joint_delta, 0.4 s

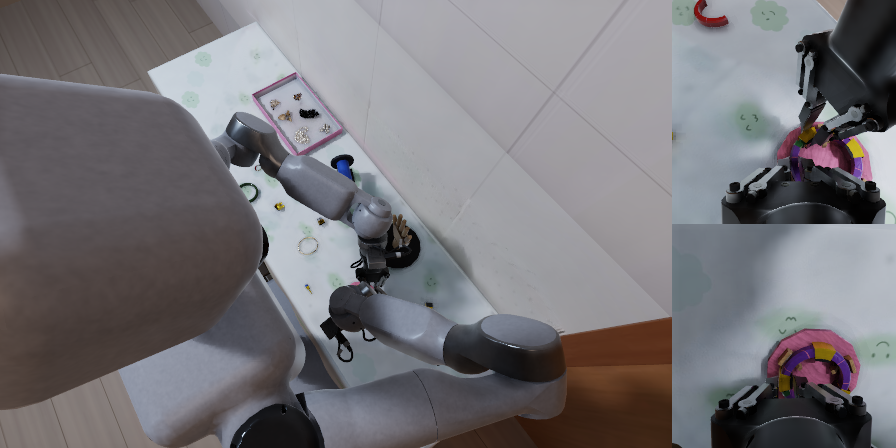R joints -157 -70 67 118 -35 -27 -49, 279 -80 28, 25 2 -97, -6 100 1, 15. L joints 18 -62 48 -90 3 20 60, 309 -64 31, -23 -44 -87, -87 49 -2, 9. Camera 107 -174 1105, 21 31 -93, 83 -56 0

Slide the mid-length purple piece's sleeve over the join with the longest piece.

R496498507501510478486485 L499503498494497501501491
